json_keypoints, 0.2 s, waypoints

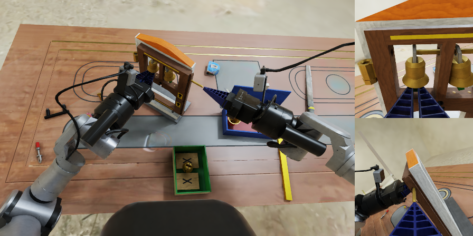R 456 -150 259, 57 82 0, 71 -49 -50, 0. L 559 10 207, 84 -55 -3, -55 -84 -1, 9. Camera 141 -7 723, 43 -10 -90, -5 -99 9
{"right": {"points": [388.0, -248.9, 259.8, 449.1, -145.2, 264.4, 463.4, -155.1, 254.4]}, "left": {"points": [459.1, 75.2, 210.8, 551.6, -2.5, 206.8, 567.3, 21.6, 207.0]}}

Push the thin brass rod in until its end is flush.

{"right": {"points": [391.7, -243.4, 261.0, 452.8, -139.7, 266.1, 467.1, -149.5, 256.2]}, "left": {"points": [459.2, 75.3, 211.1, 554.0, 1.2, 206.9, 564.9, 17.9, 207.0]}}
